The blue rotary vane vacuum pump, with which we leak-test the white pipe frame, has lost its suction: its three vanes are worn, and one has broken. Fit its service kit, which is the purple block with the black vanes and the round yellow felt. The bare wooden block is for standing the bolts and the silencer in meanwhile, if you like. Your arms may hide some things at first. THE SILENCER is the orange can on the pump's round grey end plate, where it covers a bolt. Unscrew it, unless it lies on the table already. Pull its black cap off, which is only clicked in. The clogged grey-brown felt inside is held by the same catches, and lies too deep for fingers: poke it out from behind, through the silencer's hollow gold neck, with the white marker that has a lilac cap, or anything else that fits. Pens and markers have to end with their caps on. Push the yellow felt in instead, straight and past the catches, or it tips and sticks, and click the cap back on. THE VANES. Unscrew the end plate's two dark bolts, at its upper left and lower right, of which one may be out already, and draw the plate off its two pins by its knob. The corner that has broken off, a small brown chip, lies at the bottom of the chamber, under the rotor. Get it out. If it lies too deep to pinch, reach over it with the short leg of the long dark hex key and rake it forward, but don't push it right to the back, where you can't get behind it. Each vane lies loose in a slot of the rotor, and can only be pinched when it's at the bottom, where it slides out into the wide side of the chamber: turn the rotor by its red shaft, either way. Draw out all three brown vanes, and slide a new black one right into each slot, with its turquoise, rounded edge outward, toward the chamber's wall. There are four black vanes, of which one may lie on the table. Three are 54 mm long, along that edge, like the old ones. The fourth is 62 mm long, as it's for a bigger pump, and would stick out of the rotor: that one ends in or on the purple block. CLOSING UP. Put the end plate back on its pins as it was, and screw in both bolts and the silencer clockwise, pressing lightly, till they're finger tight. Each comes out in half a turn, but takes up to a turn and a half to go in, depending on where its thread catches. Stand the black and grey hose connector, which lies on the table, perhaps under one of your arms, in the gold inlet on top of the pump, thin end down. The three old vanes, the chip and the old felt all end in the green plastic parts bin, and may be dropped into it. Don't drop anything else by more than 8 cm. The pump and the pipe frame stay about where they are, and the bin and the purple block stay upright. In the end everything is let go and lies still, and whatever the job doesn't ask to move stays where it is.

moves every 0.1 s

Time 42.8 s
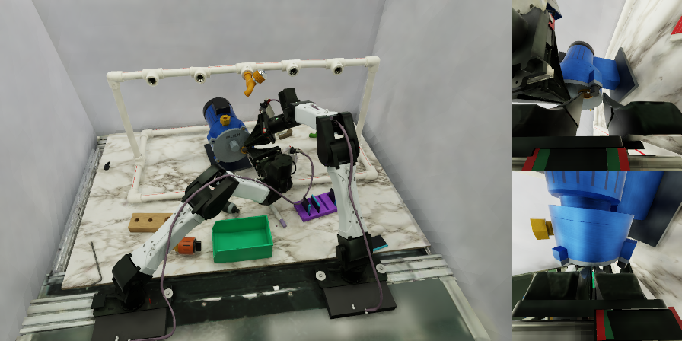C544 R491682474408540503540589524000 L496694476464498593519598509040

R497482513512501503500 L503501502
R497482513512501503500 L503502502
R497482513512501503500 L503502501
R497482513512501503500 L503502501
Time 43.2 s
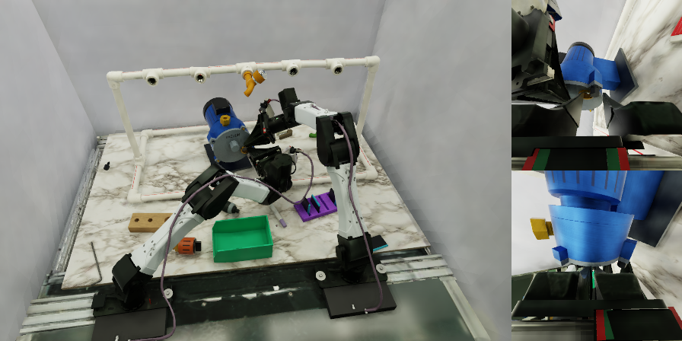C544 R491682474408540503540589524000 L496694476464498593519598509040

R497482513512501503500 L503502501
R497482513512501503500 L502502501
R497482513512501503500 L502501500
R497482513512501503500
